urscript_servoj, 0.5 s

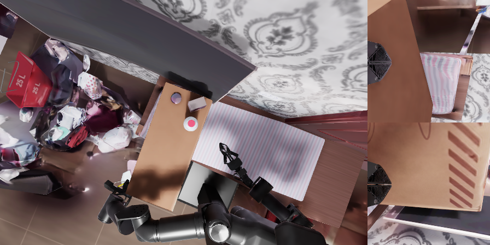R joints -11 -18 71 -105 -9 12 -13, 280 242 315, 53 82 -22, 85 -53 6, 0. L joints 78 57 11 -48 133 44 -57, -81 635 220, 67 -10 -74, 75 5 66, 0. Camera 270 483 1433, 4 2 -100, 40 -91 0
servoj([-0.1840, -0.3121, 1.2462, -1.8345, -0.1579, 0.2058, -0.2300]) # right
rq_move(255) # right
servoj([1.3697, 0.9889, 0.1834, -0.8418, 2.3260, 0.7723, -0.9884]) # left
rq_move(255) # left

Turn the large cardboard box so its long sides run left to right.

servoj([-0.1958, -0.2673, 1.3120, -1.7200, -0.1206, 0.0572, -0.1868]) # right
servoj([1.4657, 0.9605, 0.2298, -0.9614, 2.3206, 0.7019, -0.9779]) # left
